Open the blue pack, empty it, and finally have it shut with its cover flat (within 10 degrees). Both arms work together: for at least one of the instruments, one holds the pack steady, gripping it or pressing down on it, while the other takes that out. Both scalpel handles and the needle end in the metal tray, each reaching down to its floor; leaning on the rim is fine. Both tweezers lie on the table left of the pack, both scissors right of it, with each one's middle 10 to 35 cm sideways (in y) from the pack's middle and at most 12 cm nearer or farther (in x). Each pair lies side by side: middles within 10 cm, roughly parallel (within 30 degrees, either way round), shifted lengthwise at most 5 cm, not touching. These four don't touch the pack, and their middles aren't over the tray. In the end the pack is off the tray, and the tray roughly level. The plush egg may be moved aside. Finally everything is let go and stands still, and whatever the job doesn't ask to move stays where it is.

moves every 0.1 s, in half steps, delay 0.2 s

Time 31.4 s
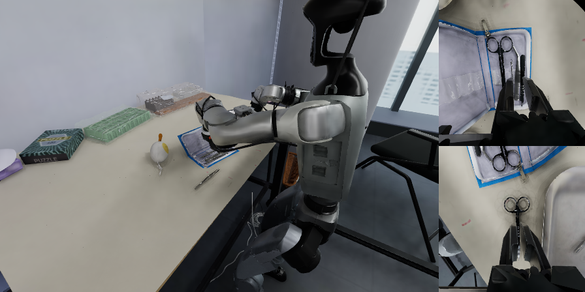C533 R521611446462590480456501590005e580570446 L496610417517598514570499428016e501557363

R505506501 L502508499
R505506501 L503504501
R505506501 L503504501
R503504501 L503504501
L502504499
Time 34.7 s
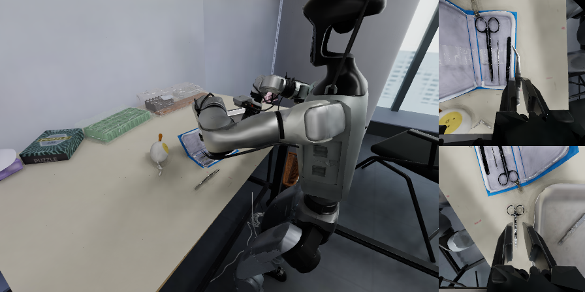C533 R516599442461589478452501588016e574565448 L494602400514598514577498436010e498553346

R425516434505480490500 L511510414502488499491
R425516434505480490500 L510518428502490499491
R430518442506482491500 L508534455
R438522451505482492500 L506546468
R458536469504490495500 L506542487
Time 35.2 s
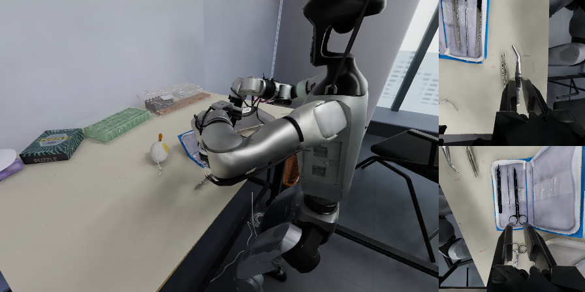C533 R498600425469591473437502578016e555563441 L495605380512598515583498445010e502553328

R472546482505496497500 L501532490
R488554496 L499520494
R495554499 L499514494
R498542501 L500510493
R496528498 L500508493
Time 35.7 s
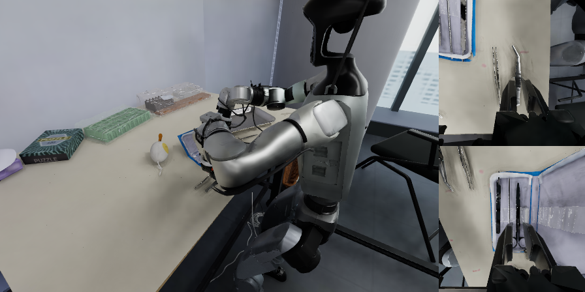C533 R493609421472592473435502576016e548564435 L495610379513598517583499444010e503554326

R496514498 L500508493
R496508498 L502508492
R498502497 L501508495
R498502497 L501504497
R498502497
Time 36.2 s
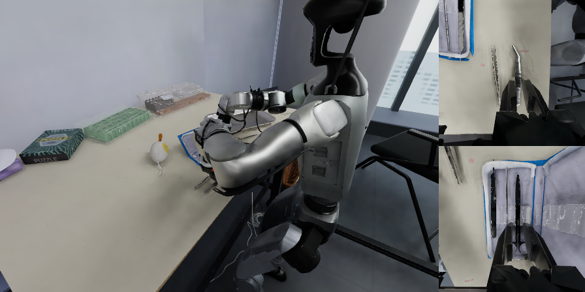C533 R492612421472592474435502576016e548567434 L496611379513598517583498444010e503554326

R500502496
R500502496
R501502497
hold
hold
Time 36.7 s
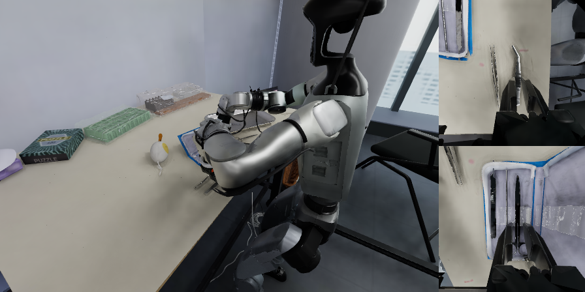C533 R492612421472592474434501575016e548567433 L496611379513598516583498444010e503554326

hold
R501502497499500498484 L500500500500500500514
R499502498499500498484 L500500500500500500507
R502490499497500499493 L500480500500500500505
R502478499497500499493 L500458500
R500450500498500501493 L501440502
R497428502 L504436502
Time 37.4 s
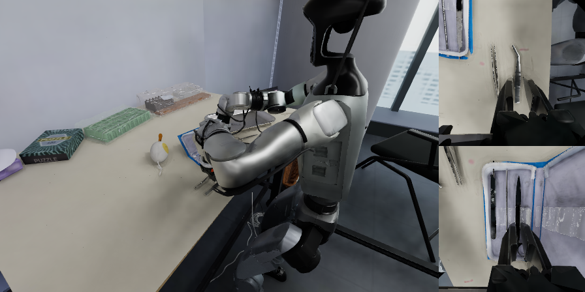C533 R492612421473593474434502575007e548565434 L495609378512598516583499444018e503553326

R497444502 L505458501
R498472501 L505478501
R498490501 L504492502
R497492502 L502494503
R496492505 L500494504
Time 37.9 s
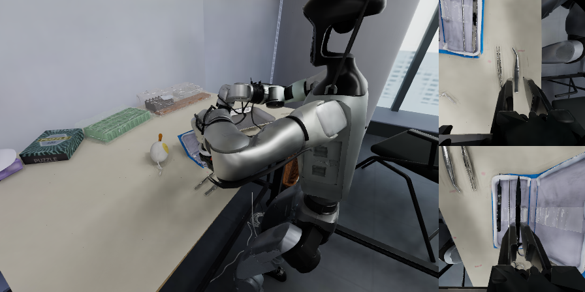C533 R492604421473593474434502575007e547562435 L495601378512598516583499444018e503550325

R495490503 L500494504
R495492503 L501496502
R497494502
hold
hold
hold
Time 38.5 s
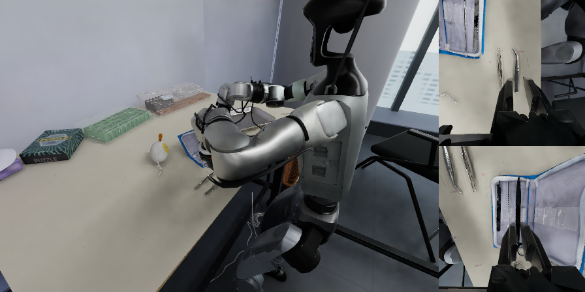C533 R492603421472592474434501575007e548562436 L495601378512598516583499444018e503550325

hold
R542500519500508500493 L493502516516488495483
R583502536500516500493 L486504532529474490483
R613500548500522500493 L479504543538462486494
R613494539499520503493 L475500548541460487500
R611492540499522503493 L476500550543460486500
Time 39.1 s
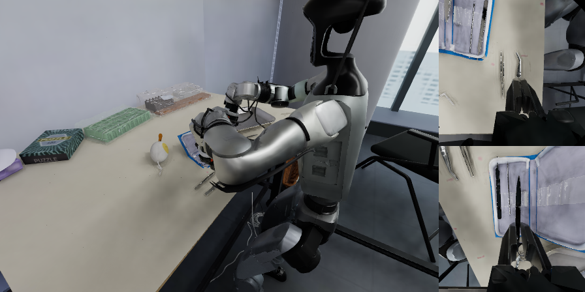C533 R504604428471593477441502581007e557564441 L494602382515594530589501454000e504552323

R611494540499522503493 L475498551544460487500
R600502538499520503493 L475498551544460487500
R588508538500518504493 L475496551544460487500
R559526527500510504493 L475498548543460486500
R537540522500504504493 L474500546541460487500
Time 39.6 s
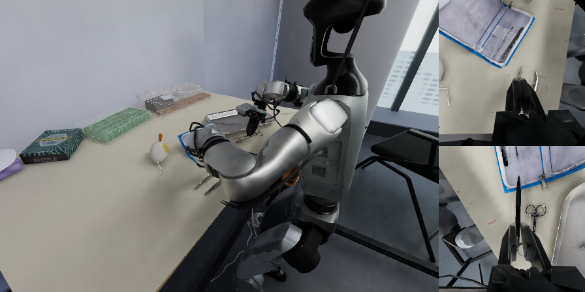C533 R529605437468593481455503589007e579568447 L489603391510579560599500483000e507559322

R514536512 L480514545528472492500
R506528510 L485526542515486498500
R502514508 L493522523505496501500
R505512504 L497518507
R507510503 L499506498
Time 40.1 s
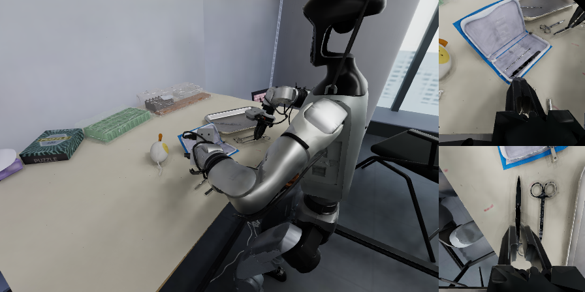C533 R532611440465592481456501590007e589571445 L486606400503565576600494501000e509567323

R508510502 L501506497
R508508502 L502504499
R508508502 L502504499
R505506501 L502504499
R504504500
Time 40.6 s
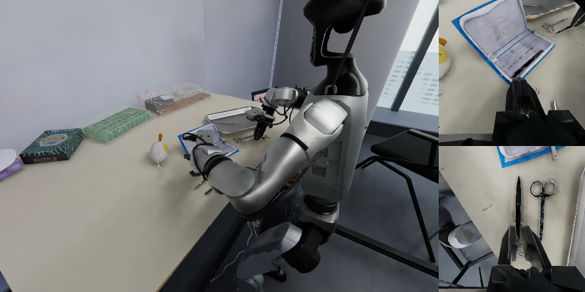C533 R533611440466592482456501590007e589572445 L485607400502565576600495501000e509568324

hold
hold
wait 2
R500500500501500502514 L500516500
R500500500501500502508 L500530500
R500488500500500500505 L500532500
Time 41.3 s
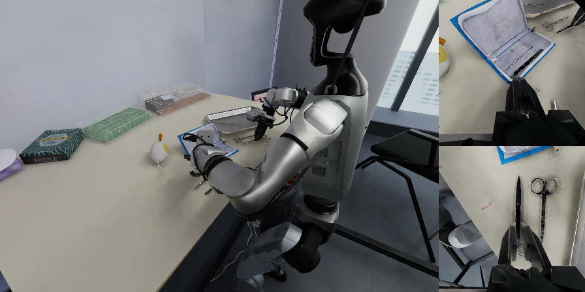C533 R533612440466592482457502590008e589572445 L485607400502566575600495501000e509568324

R498474501 L499526498
R490450492499498503500 L499514498
R480434482496496505500 L501512497
R452450459489490513500 L503512493
R434480442483486518500 L503512493495500499500
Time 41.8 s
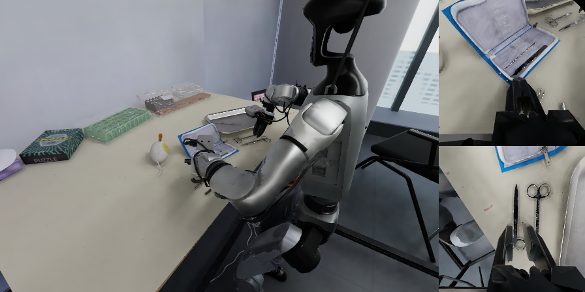C533 R531604439463591482456500590015e586571445 L485611400502564577600496500000e510570325

R420500427480482521500 L503510493495500499500
R415502433483484522500 L503512493493500497500
R411502435484482524500 L503510493495498496500
R410502437484482524500 L503510493
R416506443486484523500 L501508495
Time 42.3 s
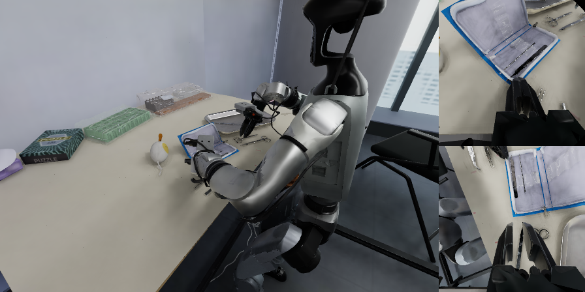C533 R515600425453581466446503584015e575574443 L485611400502564577600497500000e510570325

R423510446487486522500 L502508496
R448526464494492513500 L503508493
R467538476499494505500 L501508495
R487548489 L502508496
R495554491 L501508495
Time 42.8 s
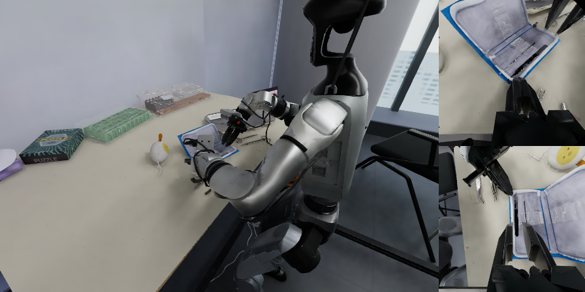C533 R499604414445570454438503579015e567580435 L485611400502564577600497500000e510570325

R499542494 L501508495
R499528494 L501508495
R499512494 L501508495
R499504494 L502508496
R500504493 L502508496
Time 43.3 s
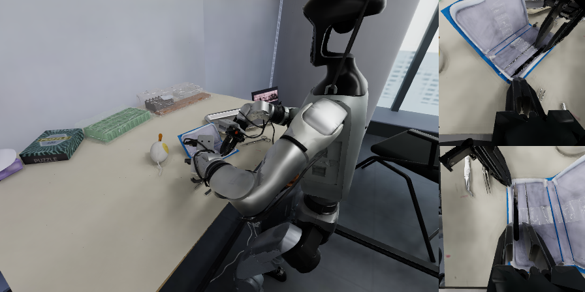C533 R498611414445570454438502578015e568583432 L485611400502564577600497500000e510570325

R500504493 L501508495
R501504495 L503508493
R501504495 L501508495
R501502495 L502508496
R501502495 L501508495
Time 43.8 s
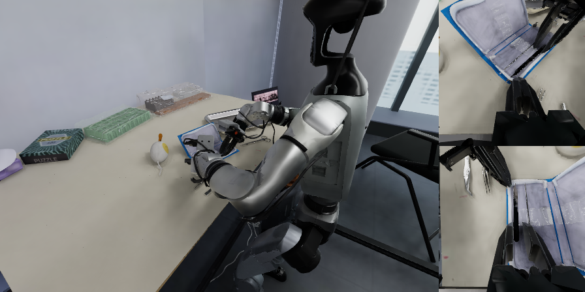C533 R498611413445570454437501578015e568583432 L485611400502564577600497500000e510570325

R502502496 L501508495
R503502498 L504508495
R503502498 L502508496
L501508495
L504508495
L501508495
R503502498500500500485 L501508495
R502502496500500500485 L501508495
R503490498500500500492 L501508495
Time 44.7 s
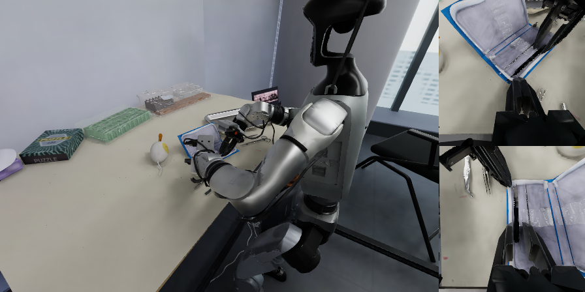C533 R498611413445570454437501578008e567582432 L485611400502564577600497500000e510570325

R502478499499500498492 L502508496
R500450500500500500492 L502508496
R493424504 L501508495
R491434501500498507492 L501508495
R492462502501500506492 L504508495
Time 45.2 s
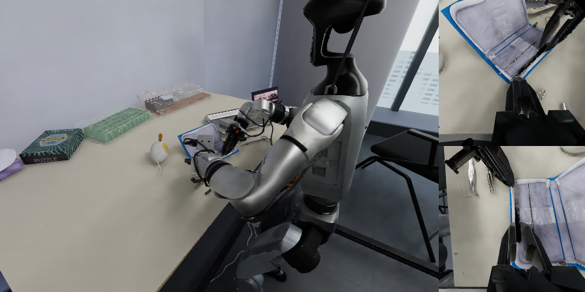C533 R499607412447572454437504578008e567582433 L485611400502564577600497500000e510570325

R491482505501502506492 L502508496
R490484506502500508492 L501508495
R488484507502500508492 L501508495
R488484507502500508492 L501508495
R491488505501500506492 L501508495
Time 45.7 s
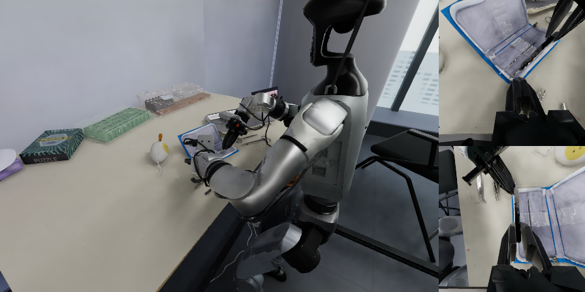C533 R499603412447571454437504578008e565580434 L485611400502564577600497500000e510570325

R495492503 L502508496
R496496500 L502508496
R497498499 L501508495
L503508493
L504508495
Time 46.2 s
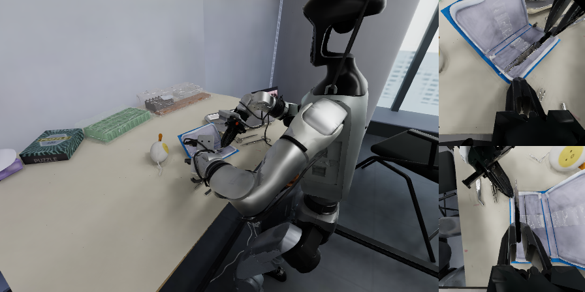C533 R498602413446570454437502578008e567580435 L485611400502564577600497500000e510570325

L502508496
R530494533500514500492 L501508495
R559490567500528500492 L501508495
R579484592500538500492 L501508495
R578476593499540503492 L502508496
R574476598499540503492 L502508496
R570478600501540502492 L502508496
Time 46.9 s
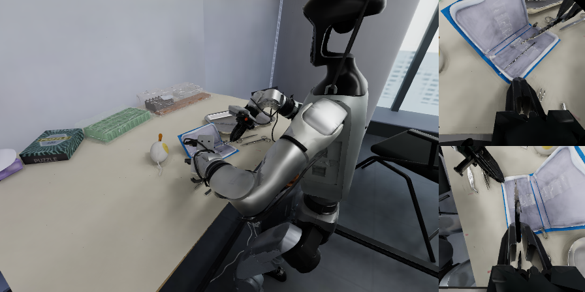C533 R510601427438571466453503588008e577580437 L485611400502564577600497500000e510570325

R555484609501542502492 L503508493
R546490617501544502492 L503508493
R530498627501546502492 L501508495
R524504633500548500492 L501508495
R519508636499550498492 L503508493
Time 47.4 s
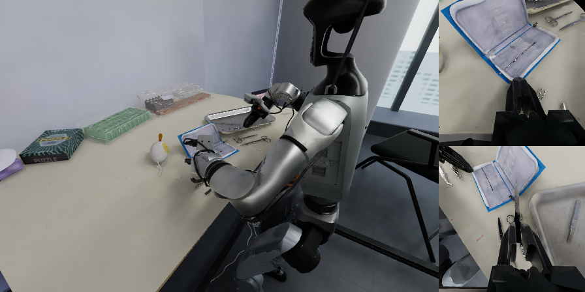C533 R521598448430570484479502598008e588579439 L485611400502564577600497500000e510570325

R521510639501550497492 L501508495
R522512641501550497492 L501508495
R524514640500550496492 L501508495
R516530607500538496492 L501508495
R511550575500526496492 L501508495
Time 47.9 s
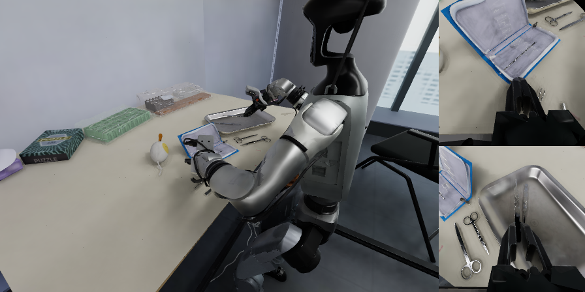C533 R524599479428569510517503598008e585577442 L485611400502564577600497500000e510570325

R508560537500514496492 L501508495
R506558517502506496492 L501508495
R507542508 L502508496
R508530505 L501508495
R508516505 L501508495
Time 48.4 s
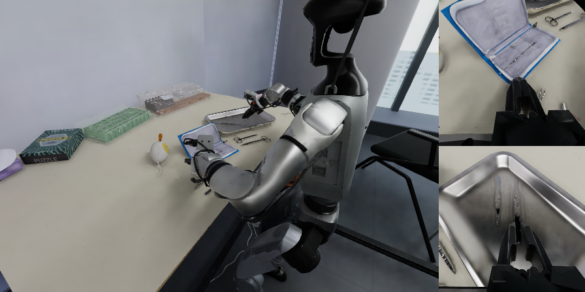C533 R524609488430570518528503596008e580576442 L485611400502564577600497500000e510570325

R507510503 L502508496
R508506502 L502508496
R508504502 L501508495
R507504503 L503508493
R504500502 L501508495
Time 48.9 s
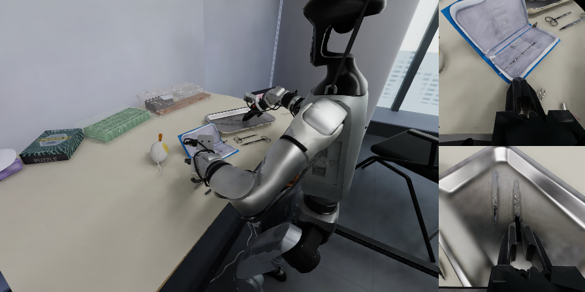C533 R525611489431570519529503596008e580577442 L485611400502564577600497500000e510570325

R504500502 L501508495
L501508495
L502508496
L501508495
L501508495
L501508495
L501508495
R500500500500500500514 L501508495
R500500500500500500507 L502508496
R500500500500500500505 L502508496
L501508495
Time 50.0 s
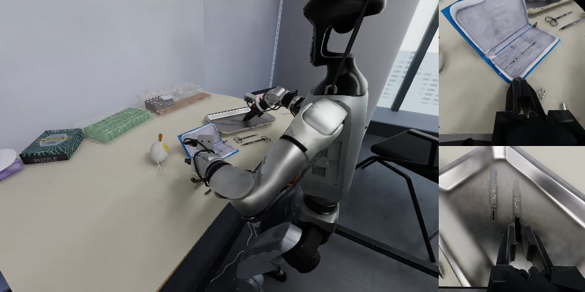C533 R525611489431570519529502596017e580577442 L485611400502564577600497500000e510570325

L501508495
L503508493
L501508495
R500482500 L502508496
R500464500 L501508495
R496440479498492501500 L501508495
R493428458498484501500 L504508495
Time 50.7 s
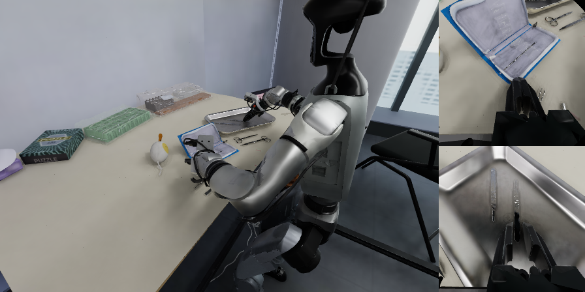C533 R526608489432571519529502596016e581576442 L485611400502564577600497500000e510570325

R472446419498468501500 L501508495
R452472391498456501500 L503508493
R438492371497446502500 L504508495
R436496368498444501500 L501508495
R436498368498444501500 L501508495
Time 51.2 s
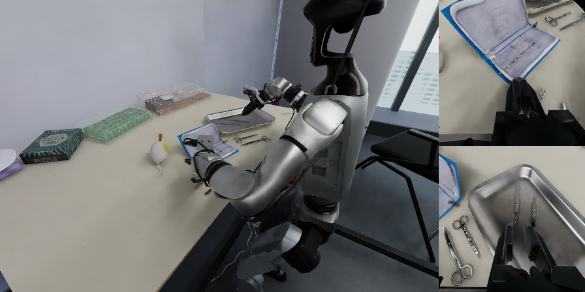C533 R519599473429571503506501600016e581575443 L485611400502564577600497500000e510570325

R436496368498444501500 L503508493
R441500368497446499500 L501508495
R443504368497448499500 L501508495
R445508367497448499500 L501508495
R448512368497450499500 L501508495
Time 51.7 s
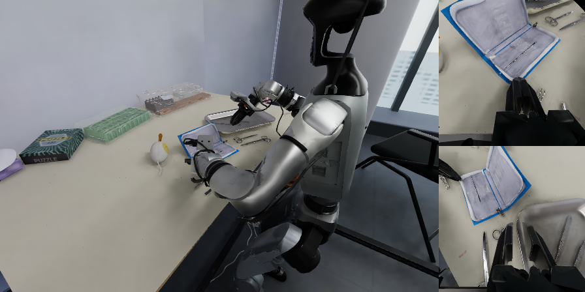C533 R505598445434571475466501594016e574576441 L485611400502564577600497500000e510570325

R449516374497450499500 L501508495
R453520381497454499500 L501508495
R464534417499470498500 L501508495
R473546448500486500500 L501508495
R484554482 L502508496
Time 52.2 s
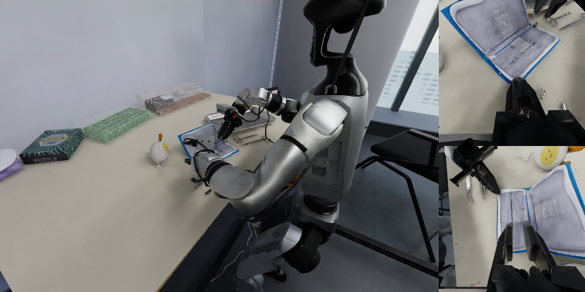C533 R495601418447570452435503576016e564577437 L485611400502564577600497500000e510570325

R490552492 L501508495
R493538497 L501508495
R494524494 L501508495
R493510492 L501508495
R496504493 L502508496
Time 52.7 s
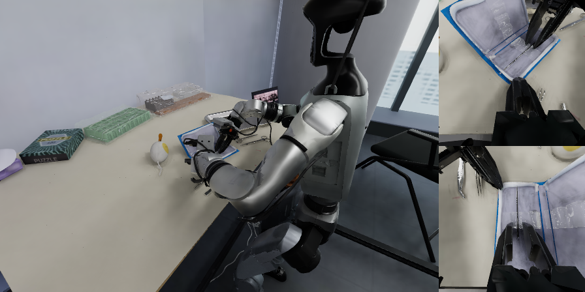C533 R494611416447571453435502576016e563580433 L485611400502564577600497500000e510570325

R499504494 L502508496
R499504494 L501508495
R499504494 L503508493
R499504494 L504508495
R500504496 L501508495
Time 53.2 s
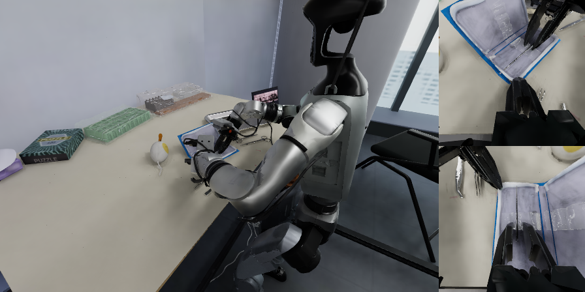C533 R493611416446570453434501575016e563580433 L485611400502564577600497500000e510570325

R501504497 L501508495
L503508493
L501508495
L501508495
L501508495
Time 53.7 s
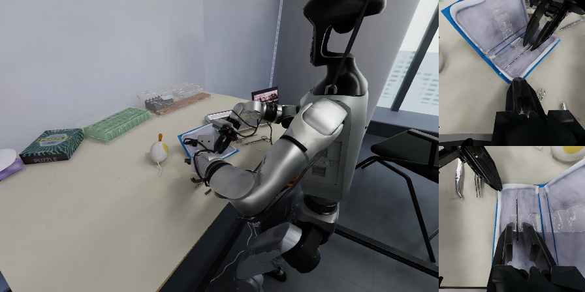C533 R492611416446570452434501576016e562580433 L485611400502564577600497500000e510570325

L501508495
L501508495
L501508495
L501508495
R503502501499500498484 L501508495
R503502501499500498484 L501508495
R505502497498500497495 L501508495
R503502498 L501508495
R503502498 L501508495
L501508495
